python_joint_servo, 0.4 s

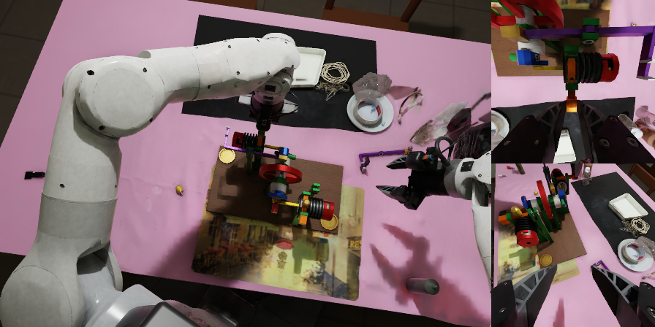R joints 4 -47 -12 -60 42 6 74, 519 -176 206, -2 54 -84, 100 5 1, 56. L joints -27 -73 54 -70 -21 -34 -57, 511 160 175, 0 5 -100, -36 93 5, 16. Camera 152 -5 960, 28 17 -95, 53 -85 0
right.servo_j([0.061, -0.815, -0.211, -1.054, 0.727, 0.102, 1.295])
right.gripper.move(0.056)
left.servo_j([-0.463, -1.266, 0.944, -1.223, -0.362, -0.586, -0.987])
left.gripper.move(0.016)

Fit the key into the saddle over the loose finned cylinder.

right.gripper.move(0.055)
left.servo_j([-0.474, -1.256, 0.945, -1.254, -0.359, -0.569, -0.979])
left.gripper.move(0.000)
